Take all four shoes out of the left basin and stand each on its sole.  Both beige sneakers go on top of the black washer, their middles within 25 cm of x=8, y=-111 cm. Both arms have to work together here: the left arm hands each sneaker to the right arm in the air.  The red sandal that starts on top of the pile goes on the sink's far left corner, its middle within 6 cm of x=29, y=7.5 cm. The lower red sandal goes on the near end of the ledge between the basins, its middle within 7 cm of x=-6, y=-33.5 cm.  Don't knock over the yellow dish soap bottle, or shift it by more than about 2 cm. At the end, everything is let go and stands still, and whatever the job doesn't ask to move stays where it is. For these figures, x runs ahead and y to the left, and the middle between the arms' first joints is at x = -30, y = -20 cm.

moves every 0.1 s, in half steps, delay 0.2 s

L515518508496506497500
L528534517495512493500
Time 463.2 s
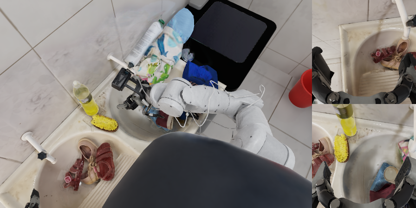C565 R474675343428559536544499590120e587677328 L402666246440556558569500572120e459679150

L535544520493514491500e494482475
L536546518493514491500e487474470
L532546515491514493500
L534546517491514493500
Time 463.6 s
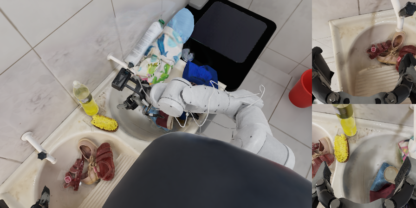C565 R474675343428559536544499590120e587677328 L409673249449561561575498566120e458678148

L534544517491516493494e490484488
L535544520493516491494e486480486
L530542517493514493495
L534544517493514493500
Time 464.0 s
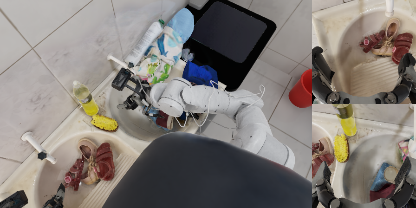C565 R474675343428559536544499590120e587677328 L416682253459567562582497557116e457676146

L536542518493514491500
L535544520493514491500e486490502
L533542519493514493500e481486503
L532544517491514493500
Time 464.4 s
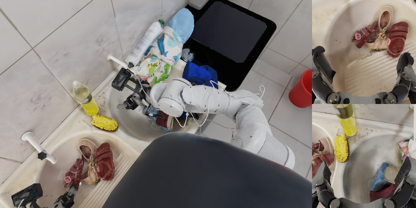C565 R474675343428559536544499590120e587677328 L423691257470572563587494548114e456675146

L533542519491514491494
L535542520493514491494
L535542520493514493495e490498513
L535542520493514493500e486496514
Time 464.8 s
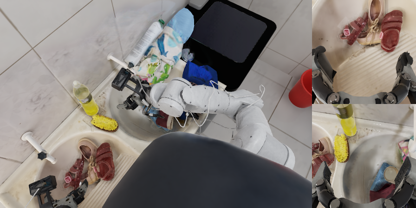C565 R474675343428559536544499590120e587677328 L431701261482577561592491539109e454675149

L532542517493516493500
L533542519493516491500
L533542521494514489500
L533542521494514489500
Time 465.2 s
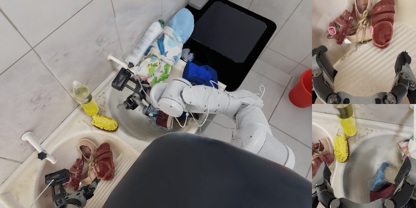C565 R474675343428559536544499590120e587677328 L438709265493581559595487529108e453675153

L531544521494514489494e490502525
L531544523496514487494e490500525
L514526512497508493500
L510522512497506491500
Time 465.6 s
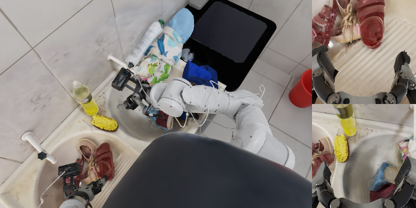C565 R474675343428559536544499590120e587677328 L444717269505583556596481520103e452677157

L513526518498508489500
L513528518498506489500
L508516511499504494500
L500512510501502492500
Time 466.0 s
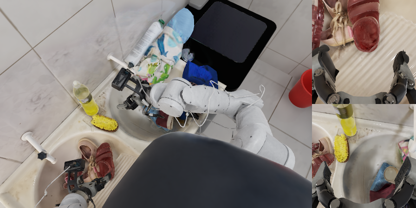C565 R474675343428559536544499590120e587677328 L446722272513583554595475516103e452678161

L498512512504502488500e491494509
L494510511502500490500e491494509
L493510509499500492500
L498510510501502492500
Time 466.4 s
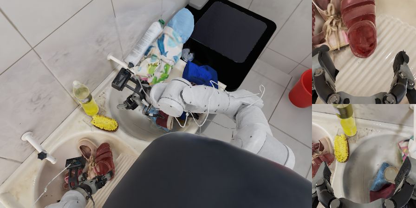C565 R474675343428559536544499590120e587677328 L446724274519581555594468515103e451678163

L496510510503502492500
L494508511503500492500
L495504507501500494500
L497500504
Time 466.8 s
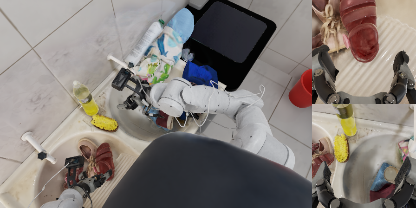C565 R474675343428559536544499590120e587677328 L446727276525579556592462513103e451678165

hold
hold
hold
L502512511503498505500
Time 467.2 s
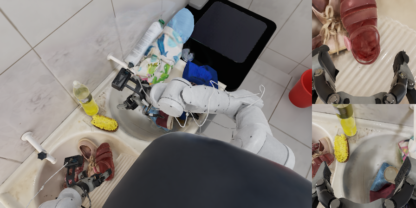C565 R474675343428559536544499590120e587677328 L446727276526579556591461513103e451679166

L505526521505498507500
L510524512
L509520509501500504500
L506522513503500507500
L510524512501500504500
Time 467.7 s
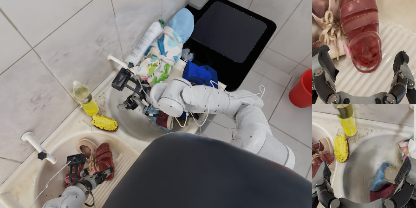C565 R474675343428559536544499590120e587677328 L446731280521578559593466513103e453680167

L505516505
L505512505502500502500
L503514507
L507516505502500502500
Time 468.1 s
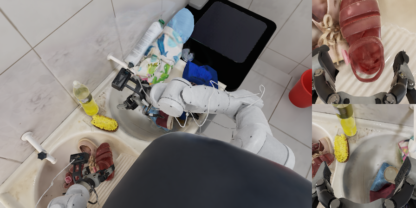C565 R474675343428559536544499590120e587677328 L446733282519578560594468513103e454681168

L505514505
L507514505500498502500
L505512507501498504500
L506508503
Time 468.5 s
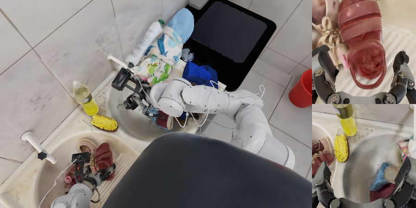C565 R474675343428559536544499590120e587677328 L447735283517578561594470513103e455682168

L504506499500500500460
L502502500500500500460
L502502500500500500460
L500502498498500500460
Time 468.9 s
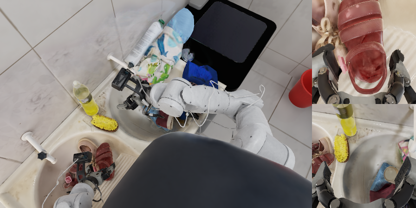C565 R474675343428559536544499590120e587677328 L447736284516577561595470513079e455682168

L500502498498500500460
L500502500500500500460
L500502500
hold
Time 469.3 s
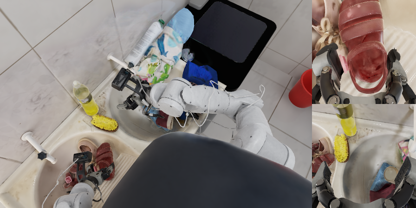C565 R474675343428559536544499590120e587677328 L447736284516578561595470513079e455682168

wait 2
L500472498
L500444498
L487420494503502507490
L476412486502502512490
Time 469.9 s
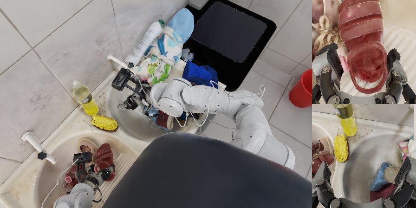C565 R474675343428559536544499590120e587677328 L448731282516578560595471513079e453680166

L457414463502504527490
L443416448503506535490
L436426441501504535490
L440430444501504533490
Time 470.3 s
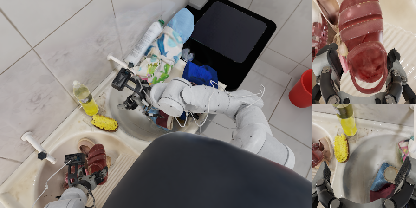C565 R474675343428559536544499590120e587677328 L440717275505580560598485511079e450676161

L446446457500502524490
L450460468501500518490
L451470474500498514490
L449474476498498510490
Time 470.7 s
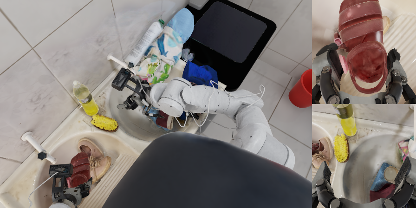C565 R474675343428559536544499590120e587677328 L429707265492580559600503509079e446668152

L447478479499496508490
L442484481499494506490
L444488483497494504490
L440490484498494502490
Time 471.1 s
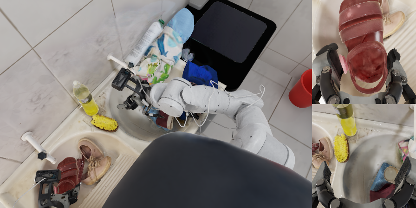C565 R474675343428559536544499590120e587677328 L419704260487581557599508512079e445665149

L439494488498492500490
L439498490498492498490
L442500493498492498490
L440500493499490496490
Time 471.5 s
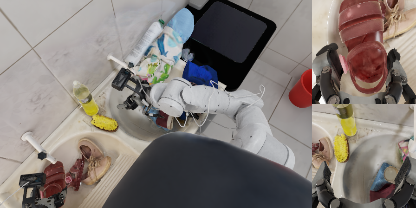C565 R474675343428559536544499590120e587677328 L408705257485583554598508516079e443663150

L442500495499492496490
L440500495499492496490
L442502497499492496490
L440502495497490495490
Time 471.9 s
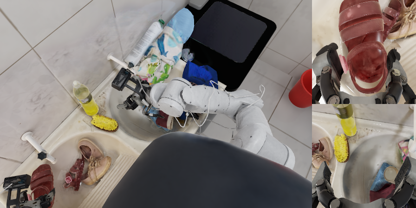C565 R474675343428559536544499590120e587677328 L395707255484584551597504522079e441662154

L444504495497492495490
L452504498499494496490
L468502499501494496490
L480508501
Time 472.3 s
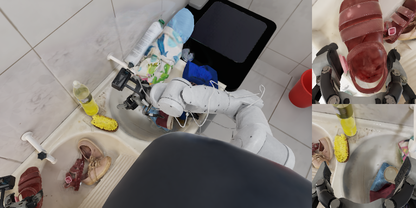C565 R474675343428559536544499590120e587677328 L385709253485586548596502528079e439662158

L486514502500498500490
L489516502
L493506503e493492503
L497504504e494492499
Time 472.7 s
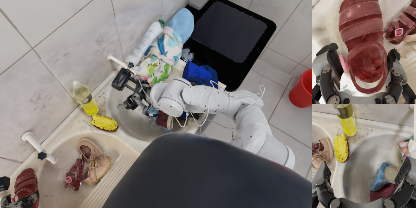C565 R474675343428559536544499590120e587677328 L382712253485587547596501529079e439662160

L496506501
L498508502
L500508502
L503510505
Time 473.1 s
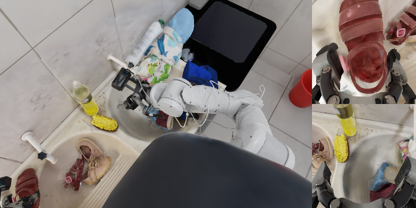C565 R474675343428559536544499590120e587677328 L382714253484587548596501529079e438662160

L501508504
hold
hold
L502496502
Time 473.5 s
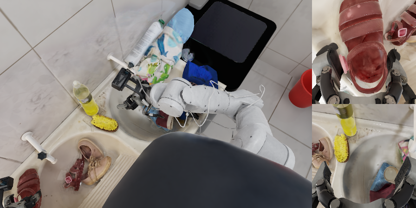C565 R474675343428559536544499590120e587677328 L382716253485587547596501529079e439662160

L502496502
L500496502
L498496502
L498496500
hold
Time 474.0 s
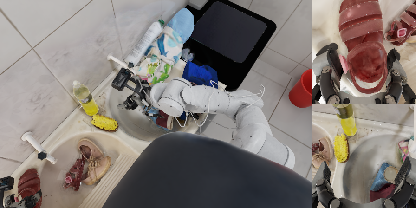C565 R474675343428559536544499590120e587677328 L382716254485586548596501529079e439662160

hold
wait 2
L500496500500500498519
L500494498500500498519
L505452483500500500515
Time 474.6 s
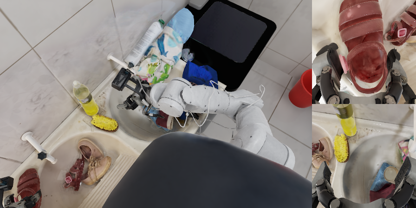C565 R474675343428559536544499590120e587677328 L382715254485586548596501529081e438661159

L511412467
L524428475494502515500
L542466490488506526500
L564506502485510528500
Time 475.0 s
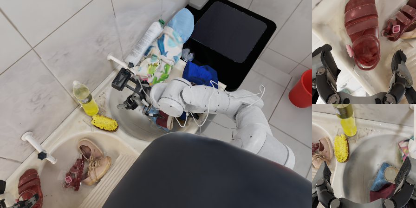C565 R474675343428559536544499590120e587677328 L383702249480586547595506530096e438659155

L562524506485510530500
L564532508483510528500
L564532508484510526500e503500496
L563532510486510526500e500502502
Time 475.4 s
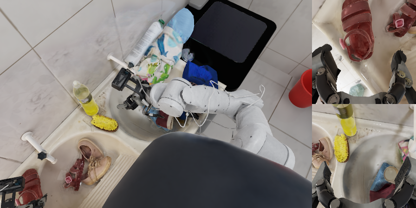C565 R474675343428559536544499590120e587677328 L394704250463584539592531523096e440659151

L560530507485510530500
L561532510483512528505
L567536513484512524505
L561540514487512520505
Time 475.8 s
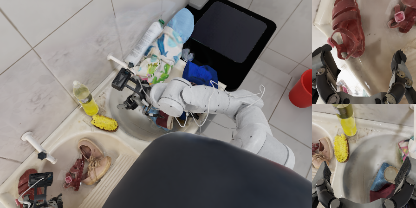C565 R474675343428559536544499590120e587677328 L405709252444576532583555512099e441661153

L557544513489514519500
L547550511490518513500e504512513
L542558515491520507500e503510509
L522558516496520499500
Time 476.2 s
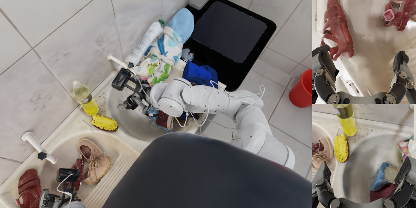C565 R474675343428559536544499590120e587677328 L414716255438571534576565501102e442665156

L514562516500522490500
L493562509501522482500
L481562507504522474500
L471550505504516476500
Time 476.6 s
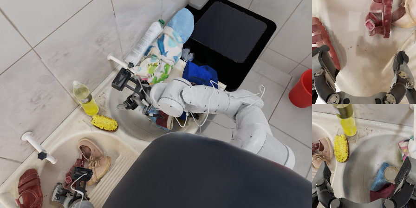C565 R474675343428559536544499590120e587677328 L418727260450574544579561488102e442665155

L471540504503512480500
L479532505504510485500
L484520497501504492500
L488518498499504492500
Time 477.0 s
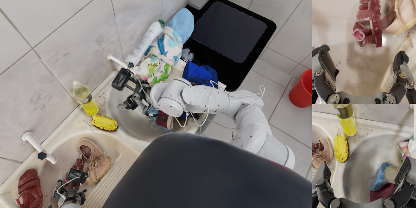C565 R474675343428559536544499590120e587677328 L413735262467578553585549480102e442663154

L491520503502508490500
L489518502501506492500
L494516501499504492500
L493514503501504492500
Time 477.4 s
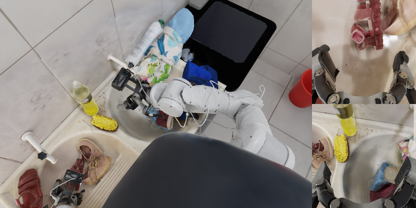C565 R474675343428559536544499590120e587677328 L411738263475580555587543477102e441663154

L493514503501504492500
L494516501501504494500
L495512503501504494500
L498510500
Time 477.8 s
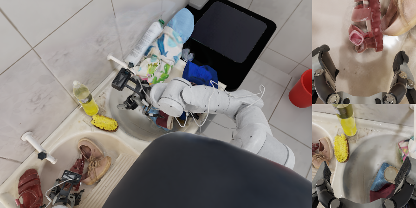C565 R474675343428559536544499590120e587677328 L410741263481580557588540474102e441663155

L500504500
L502504498
L502504498
L502504498
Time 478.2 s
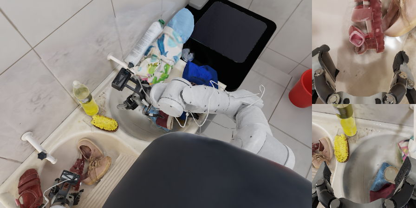C565 R474675343428559536544499590120e587677328 L410741263482580557588538474102e441664157

L502504498
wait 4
L498514510
L497528520500502500500
L497520516
L494516511
L492516515502502500500
L496518515
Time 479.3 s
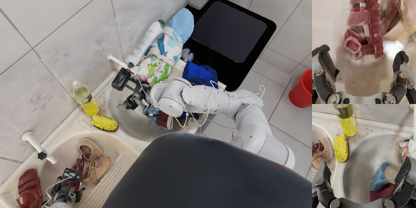C565 R474675343428559536544499590120e587677328 L409746266483580557588538473102e441666160

L495510507
L497508508
L496508510
L496508510502502500500
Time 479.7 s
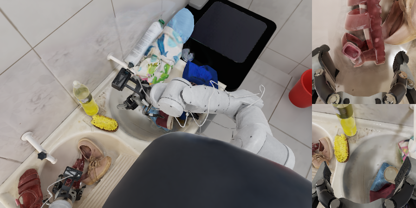C565 R474675343428559536544499590120e587677328 L409749268484580558588538472102e441667163

L496508510
L495508507
L496508510
L495504505
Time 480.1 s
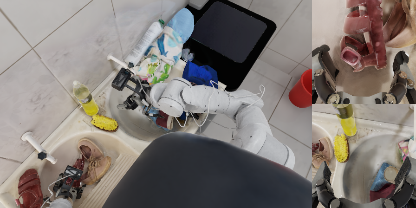C565 R474675343428559536544499590120e587677328 L409751270484580558588538472102e441668165

L497500504502502502460
L498498502502502502460
L498498500500500500460
L496498499500500500460
